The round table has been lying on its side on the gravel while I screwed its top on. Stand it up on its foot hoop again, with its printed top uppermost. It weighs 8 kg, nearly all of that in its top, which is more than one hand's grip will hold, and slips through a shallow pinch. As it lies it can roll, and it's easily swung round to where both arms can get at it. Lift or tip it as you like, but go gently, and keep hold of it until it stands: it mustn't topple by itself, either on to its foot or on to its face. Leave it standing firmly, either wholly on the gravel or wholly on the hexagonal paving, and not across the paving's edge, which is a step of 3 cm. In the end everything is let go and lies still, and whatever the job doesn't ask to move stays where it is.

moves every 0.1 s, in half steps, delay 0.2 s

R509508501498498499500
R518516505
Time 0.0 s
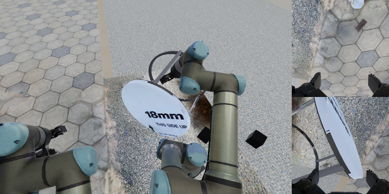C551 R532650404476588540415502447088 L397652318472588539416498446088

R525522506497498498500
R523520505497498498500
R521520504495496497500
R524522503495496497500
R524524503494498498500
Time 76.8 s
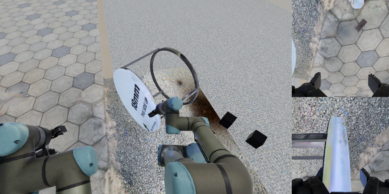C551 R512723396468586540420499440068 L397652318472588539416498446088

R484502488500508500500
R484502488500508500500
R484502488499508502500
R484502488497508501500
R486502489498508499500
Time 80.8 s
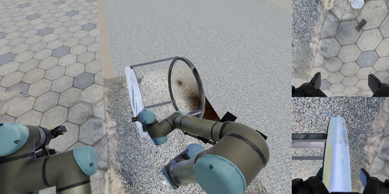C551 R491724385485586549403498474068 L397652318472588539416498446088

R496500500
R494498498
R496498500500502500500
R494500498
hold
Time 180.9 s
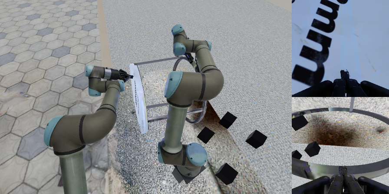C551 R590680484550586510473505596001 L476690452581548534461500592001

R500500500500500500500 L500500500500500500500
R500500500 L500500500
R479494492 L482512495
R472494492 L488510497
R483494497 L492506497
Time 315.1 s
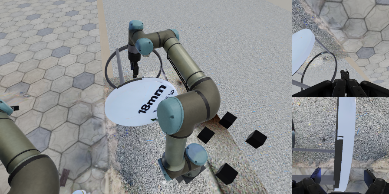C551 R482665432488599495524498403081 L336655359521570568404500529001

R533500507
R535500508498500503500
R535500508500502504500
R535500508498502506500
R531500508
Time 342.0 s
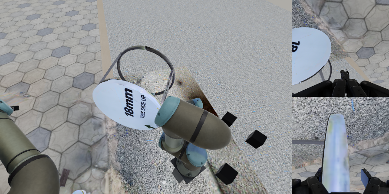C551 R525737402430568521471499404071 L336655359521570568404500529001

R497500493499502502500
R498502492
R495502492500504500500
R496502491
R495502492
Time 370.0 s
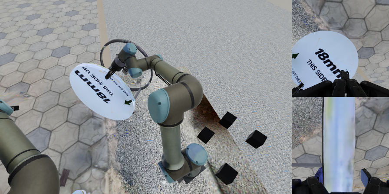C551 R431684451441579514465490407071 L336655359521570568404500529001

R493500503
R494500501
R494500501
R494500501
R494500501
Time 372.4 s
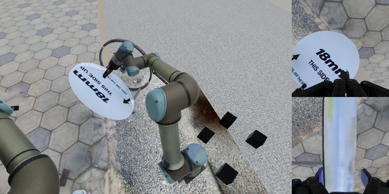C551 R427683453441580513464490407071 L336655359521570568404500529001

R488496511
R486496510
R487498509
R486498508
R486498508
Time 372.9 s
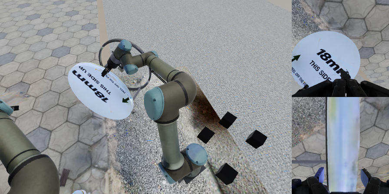C551 R423682456441580513464490407071 L336655359521570568404500529001

R484498507
R485498505
R485498505
R487498506
R486498508
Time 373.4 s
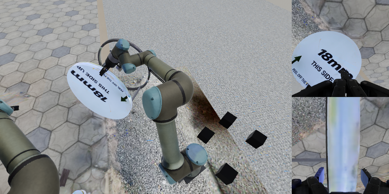C551 R420682457441580513464490407071 L336655359521570568404500529001

R484498507
R484498507
R485498505
R485498505
R484498507
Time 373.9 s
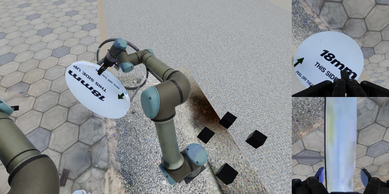C551 R417681459441580513464490407071 L336655359521570568404500529001

R484498507
R486498508
R485498505
R484500507
R485500505
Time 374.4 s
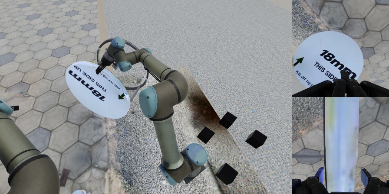C551 R413681460441580513464490407071 L336655359521570568404500529001

R484498507
R485498505
R484498507
R485498505
R484498507
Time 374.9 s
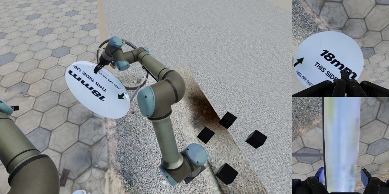C551 R410680462441580513464490407071 L336655359521570568404500529001

R484498507
R484500507
R485500505
R485500505
R484498507
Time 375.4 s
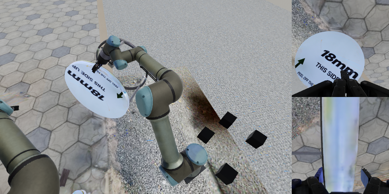C551 R406680463441580513464490407071 L336655359521570568404500529001

R486498508
R484498507
R485500505
R484500507
R486500508
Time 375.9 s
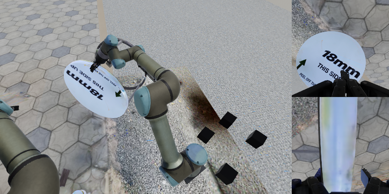C551 R403679464441580513464490407071 L336655359521570568404500529001

R484500507
R485500505
R485500505
R484500507
R484500507
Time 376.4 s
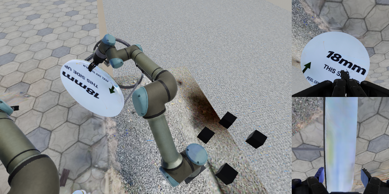C551 R399679466441580513464490407071 L336655359521570568404500529001

R485500505
R487500506
R491500504
R491500504
R492500502
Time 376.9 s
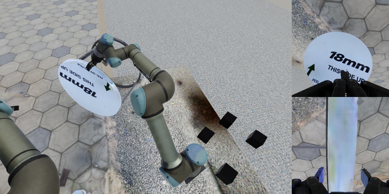C551 R396679467441580513464490407071 L336655359521570568404500529001

R491500504
R493500503
R493500503
R493500503
R493502503
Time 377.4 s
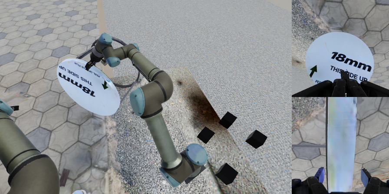C551 R394679468441580513464490407071 L336655359521570568404500529001

R494502501
R496502502
R496500502
R496500502
R494500501
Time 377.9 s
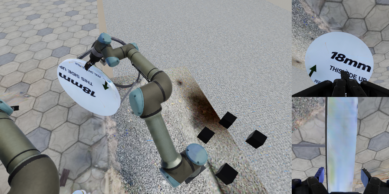C551 R393679468441580513464490407071 L336655359521570568404500529001

R494500501
R494502501
R496502502
R496502502
R496500502
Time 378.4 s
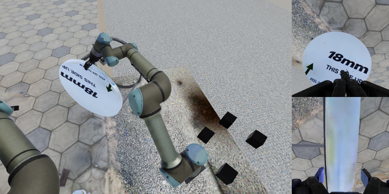C551 R392679469441580513464490407071 L336655359521570568404500529001

hold
R497500501
R497500501
hold
hold
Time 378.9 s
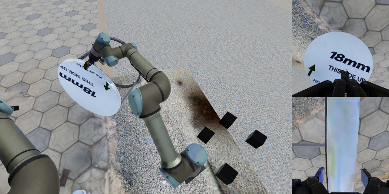C551 R391678469441580513464490407071 L336655359521570568404500529001

hold
hold
hold
hold
hold
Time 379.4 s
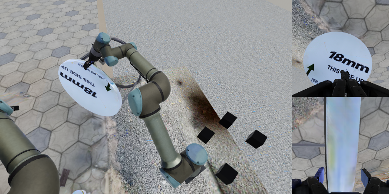C551 R391678469441580513464490407071 L336655359521570568404500529001

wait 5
R507504497
R516506493501502503500
R524508489
R529502488503502507500
R529504488503502507500
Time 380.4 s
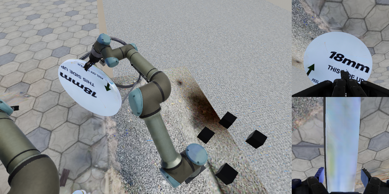C551 R393680468441579514464489407071 L336655359521570568404500529001

R521500492
R519500493
R520504491502500504500
R529508488503500507500
R529508488505500508500
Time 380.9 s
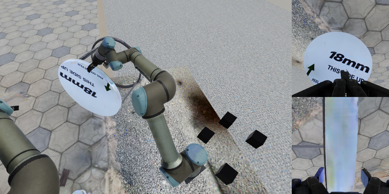C551 R398682466439578515463489408071 L336655359521570568404500529001

R525504490504500505500
R523506491504502505500
R524508489503502507500
R527510487503502507500
R527510487503500507500
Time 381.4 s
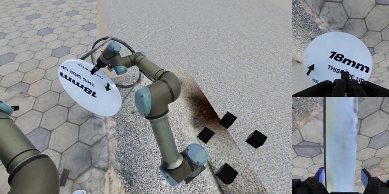C551 R404685463435574518463490408071 L336655359521570568404500529001

R523506491
R523508491501500506500
R523510491502502504500
R525514487503502507500
R524514489503502507500
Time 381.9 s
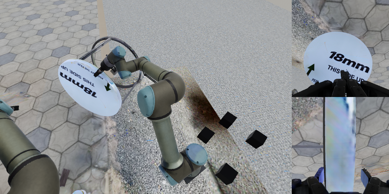C551 R409689461433571519463489408071 L336655359521570568404500529001

R521510489503500507500
R520510491
R521512489504500505500
R524514489503502507500
R524516489503502507500
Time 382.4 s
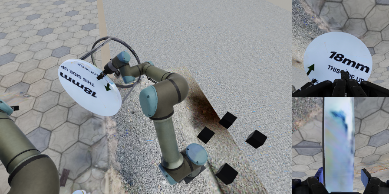C551 R414693458430568521463490408071 L336655359521570568404500529001

R520510491
R520514491502500504500
R518514490503500507500
R521518489505502508500
R521518489503502507500
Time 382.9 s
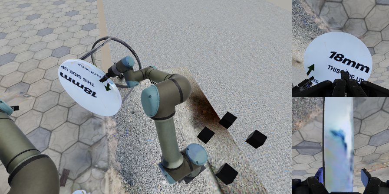C551 R418697456427565522463490408071 L336655359521570568404500529001

R518514490
R517514492501500506500
R514512492504500505500
R516516493503500507500
R513516494
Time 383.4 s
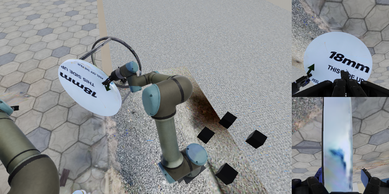C551 R422701454425562524462490408071 L336655359521570568404500529001

R513516494502502504500
R511514493
R510512495
R509510496501500503500
R507508497
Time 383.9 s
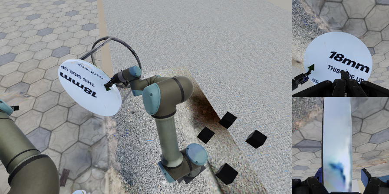C551 R424705452424560525462490408071 L336655359521570568404500529001

R507510497
R507510497501500503500
R507510497
R507508497
R504506498
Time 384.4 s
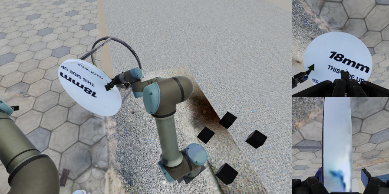C551 R426707451423558526462490408071 L336655359521570568404500529001

R506506499501500503500
R504506498
R506506499
R504504498
R503504499
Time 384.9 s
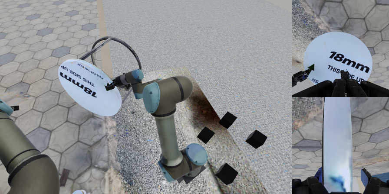C551 R426708451422557526462490408071 L336655359521570568404500529001

R504504498
R503504499
R504504498502502501500
R503502499
R504504498
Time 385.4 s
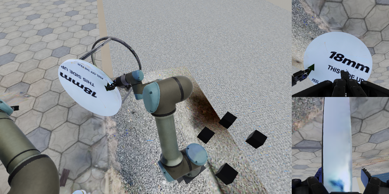C551 R427709451422557526462490408071 L336655359521570568404500529001

R504504498
R504506498501500503500
R503504499
hold
hold
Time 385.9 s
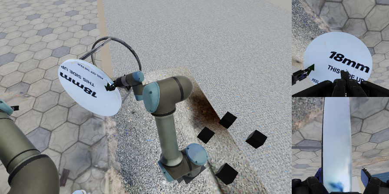C551 R427710450421555527461490408071 L336655359521570568404500529001

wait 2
R501500498
hold
R499500497
R499498497
R499498494500502500500
R497498493
R495496492500504500500
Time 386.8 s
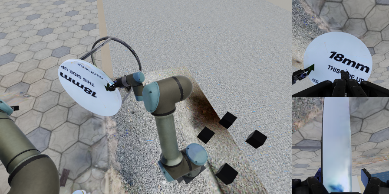C551 R428711450421556527461489408071 L336655359521570568404500529001

R495496492500504500500
R495496490500506500500
R494496487
R493496484500506500500
R493496484
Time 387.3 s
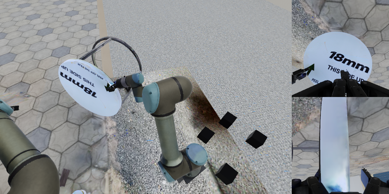C551 R427710449423556530457489410071 L336655359521570568404500529001

R492496483500506500500
R492498486502506501500
R490498482502508501500
R490498482500508500500
R489498479500508500500
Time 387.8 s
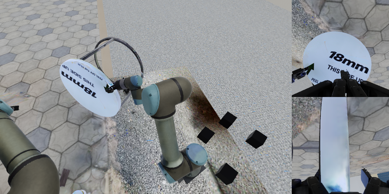C551 R426710446424555534453490412072 L336655359521570568404500529001

R491496480500508500500
R490496482500508500500
R490496482500508500500
R488496481500506500500
R488496481502506501500
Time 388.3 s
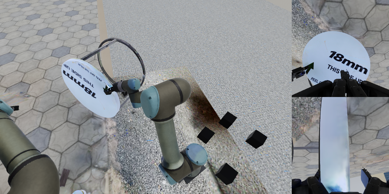C551 R425711443427556539447490416072 L336655359521570568404500529001

R489496484500508500500
R488496481502508501500
R488498481500508500500
R488496481502506501500
R489496484499508502500
